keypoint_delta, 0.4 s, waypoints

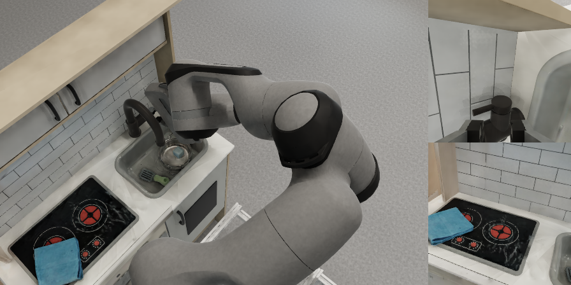R -164 915 643, -80 52 30, 45 85 -29, 23. Camera 1052, 0 86 52, 100 0 0

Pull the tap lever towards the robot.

R492498500504503506498496506
